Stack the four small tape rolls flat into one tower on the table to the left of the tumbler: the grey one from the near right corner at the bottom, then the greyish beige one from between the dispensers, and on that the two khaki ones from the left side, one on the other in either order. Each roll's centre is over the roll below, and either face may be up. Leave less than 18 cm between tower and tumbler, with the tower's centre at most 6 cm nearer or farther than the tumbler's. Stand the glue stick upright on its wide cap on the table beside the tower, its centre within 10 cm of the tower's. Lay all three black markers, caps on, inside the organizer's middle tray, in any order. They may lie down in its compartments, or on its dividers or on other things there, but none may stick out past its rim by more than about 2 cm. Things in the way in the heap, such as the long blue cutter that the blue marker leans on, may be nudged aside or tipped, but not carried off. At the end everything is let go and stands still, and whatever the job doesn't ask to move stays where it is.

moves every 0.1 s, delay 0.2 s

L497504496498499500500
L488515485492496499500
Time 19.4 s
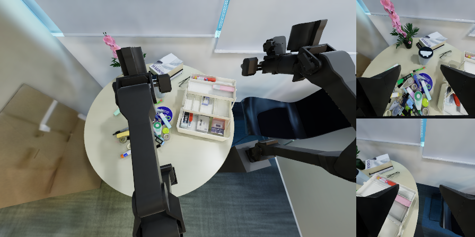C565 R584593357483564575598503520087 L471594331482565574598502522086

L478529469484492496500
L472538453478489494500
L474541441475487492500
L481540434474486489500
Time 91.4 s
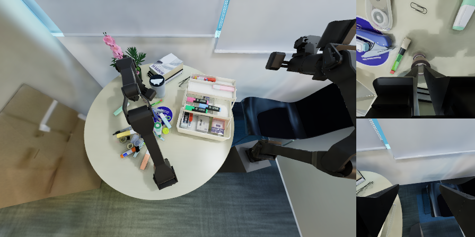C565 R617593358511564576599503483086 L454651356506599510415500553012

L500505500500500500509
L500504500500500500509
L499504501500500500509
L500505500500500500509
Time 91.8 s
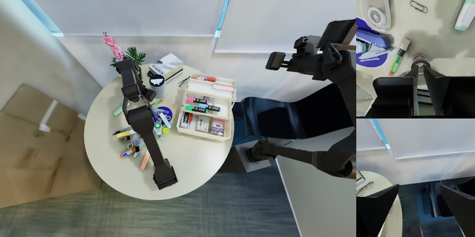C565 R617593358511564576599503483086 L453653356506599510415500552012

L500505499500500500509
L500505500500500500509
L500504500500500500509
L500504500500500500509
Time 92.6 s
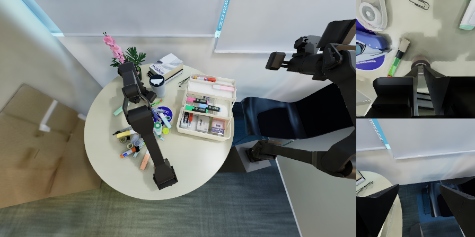C565 R617593358511564576599503483086 L453656356506599510415500553012

L500500499499500500495
L500500500500500500495
hold
L500501500500500500506
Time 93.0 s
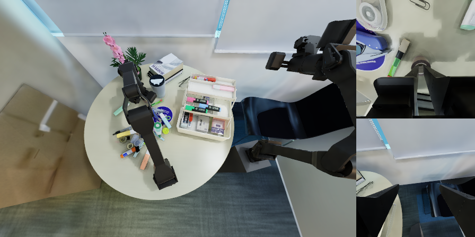C565 R617593358511564576599503483086 L453657356506599510415500553006

L500501499500500500505
L499499500500500500505
hold
L500500500
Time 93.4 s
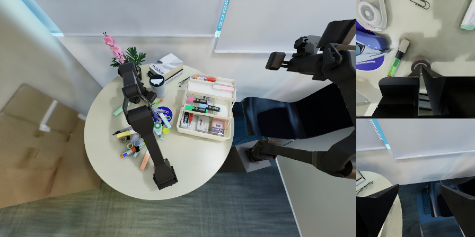C565 R617593358511564576599503483086 L453657356506599510415500553004

hold
hold
hold
L500495500
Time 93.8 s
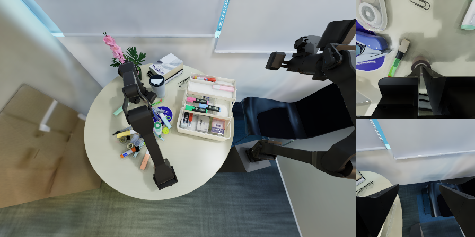C565 R617593358511564576599503483086 L454657356506599510415500553004

L500492500
L500491500
L500490500
L499488499
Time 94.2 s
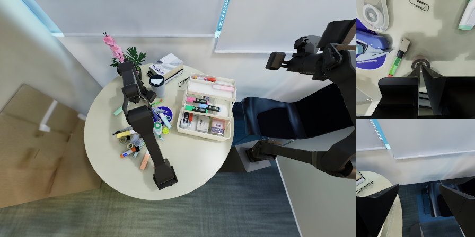C565 R617593358511564576599503483086 L454655356506599510415500553004

L500486499
L500489500
L501489500500500500521
L500489500500499500521
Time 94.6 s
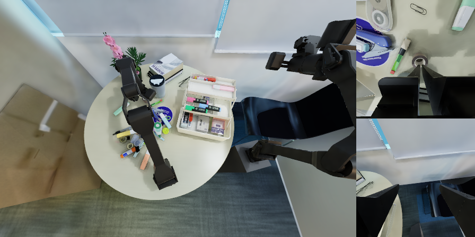C565 R617593358511564576599503483086 L453650356506599510415500553004

L500493500500500500509
hold
hold
hold
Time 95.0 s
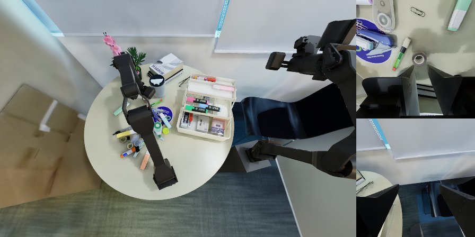C565 R617593358511564576599503483086 L453647356506599510415500553026

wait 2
L497500497500498500500
L488500489500494500500
L476500479500490500500
L466499467500484500500
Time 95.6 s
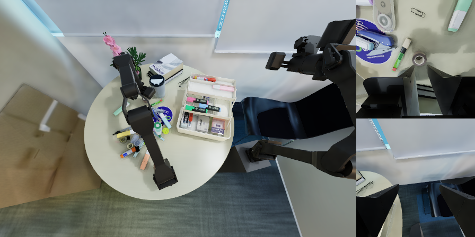C565 R617593358511564576599503483086 L453647355506599510414500551025

L461500457499480500500
L459502447499477500500
L462503439499475500500
L467505433499474500500
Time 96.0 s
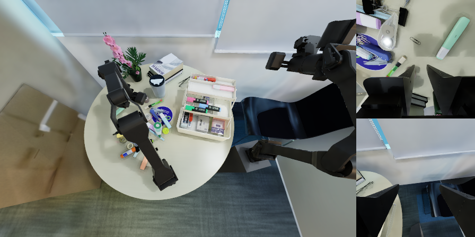C565 R617593358511564576599503483086 L439646341504599511405501530025

L473505431500473500500
L481509432500474500500
L489510435500476500500
L495510442500478500500
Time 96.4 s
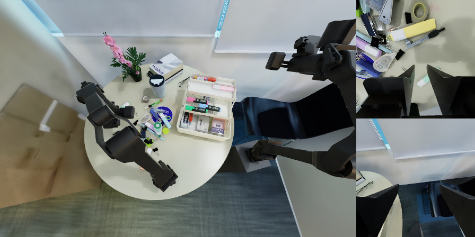C565 R617593358511564576599503483086 L426648315500599511400500494025

L499509452500482500500
L502507465500486500500
L503505480500492499500
L501502492
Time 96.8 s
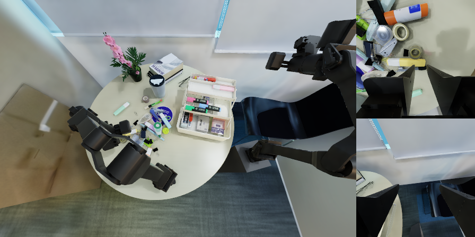C565 R617593358511564576599503483086 L424651293497599510406500466025

hold
hold
hold
hold
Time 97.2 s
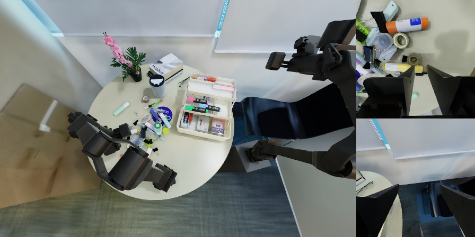C565 R617593358511564576599503483086 L424652290497599509408500461025

hold
L501505500
L503511501499500500500
L503511500
L501512501
L500513500
L500511500
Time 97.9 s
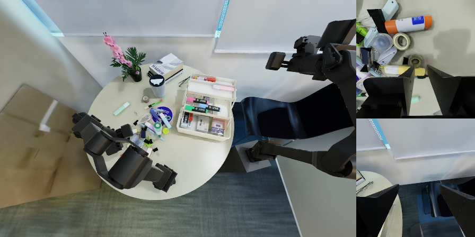C565 R617593358511564576599503483086 L425655290497600509408500462025

L499508500
L499509500
L499508501
L499506501
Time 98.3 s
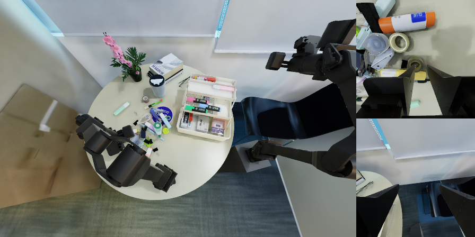C565 R617593358511564576599503483086 L425659290496600509408500462025

L499503501
hold
L499500500500500500480
L500500500500500501480
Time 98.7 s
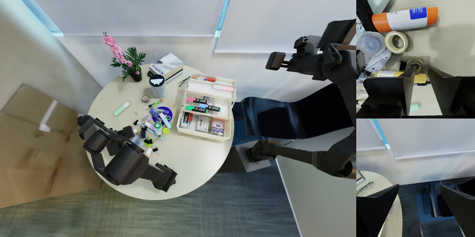C565 R617593358511564576599503483086 L425661290496600509408500461025

L499499500500500501492
L500501499
hold
hold
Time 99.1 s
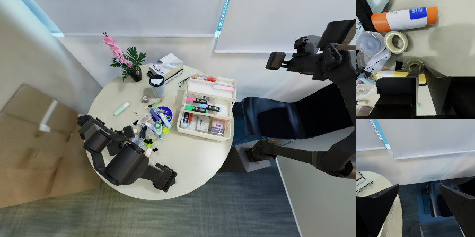C565 R617593358511564576599503483086 L425661290496600509408499461007

L500498500
L501496500
L500490500
L499486500
L499490501
L500490500
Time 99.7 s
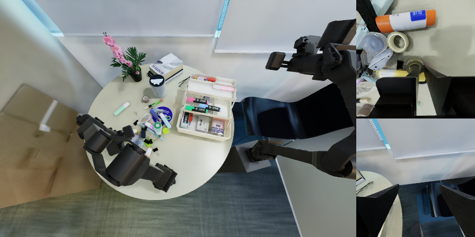C565 R617593358511564576599503483086 L425659290496600509408500461007

L500487500
L500485500
L500484500
L500486500
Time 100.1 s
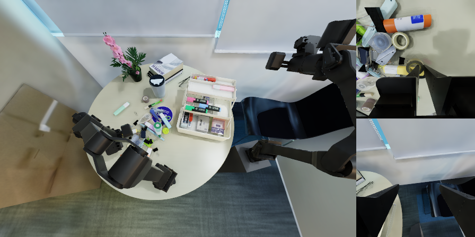C565 R617593358511564576599503483086 L425654290496600509408500461007

L500492500
L499497501
hold
hold
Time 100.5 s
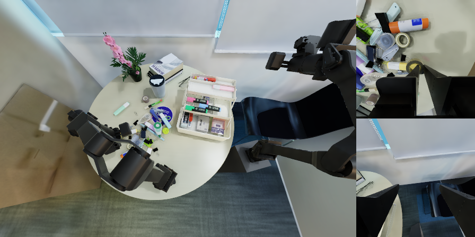C565 R617593358511564576599503483086 L425650290496600509408500461007

hold
L500499503500502500500
L498497512500505500500
L497494525500509500500
L497492537500514500500
L499491547500518500500
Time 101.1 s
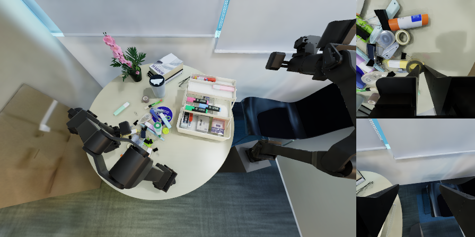C565 R617593358511564576599503483086 L424649293496600509406500465007

L503491556500521500500
L508492562500523500500
L515495565500525500500
L522496566500525501500
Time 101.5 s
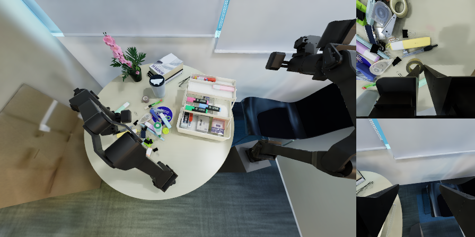C565 R617593358511564576599503483086 L425646313499600509401500490007

L529498564500525500500
L533500559500524500500
L535502552500522500500
L536503544500520500500
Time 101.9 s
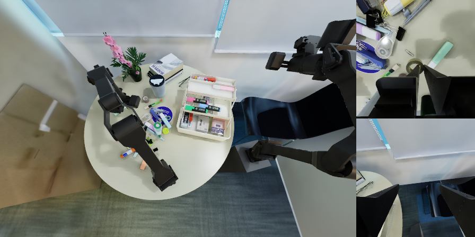C565 R617593358511564576599503483086 L435645339502600509403500525007

L532505534500517500500
L525503524500512500500
L515503514500507500500
L506501506
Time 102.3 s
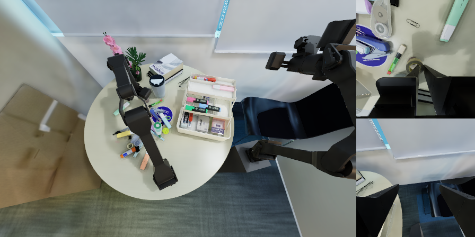C565 R617593358511564576599503483086 L448647355504600508413500549007

hold
hold
hold
hold
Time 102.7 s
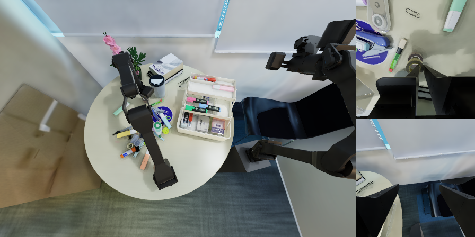C565 R617593358511565576599503483086 L451647357505600508415500553007

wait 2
L500502500
L500504500
L499510501
L500513501
L500515500
L500510500
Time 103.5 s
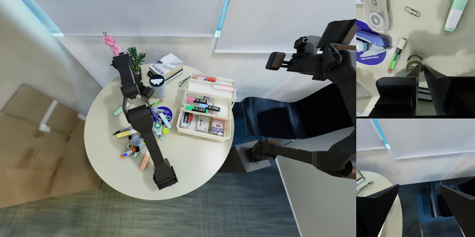C565 R617593358511565576599503483086 L451650358505600508415500553007

L500506500
L500504500
L500503500
hold
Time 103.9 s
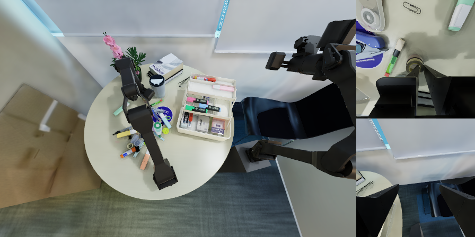C565 R617593358511564576599503483086 L451653358505600508415500553007

L500501500500500500509
L500501499500500500509
L500501500500500500507
hold
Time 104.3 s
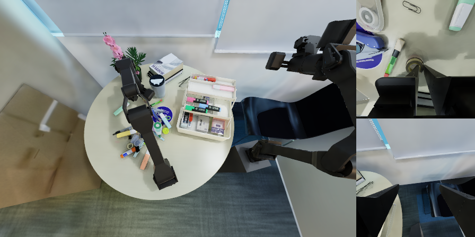C565 R617593358511564576599503483086 L451654358505600508415500553013

hold
hold
L500497499
L500493499
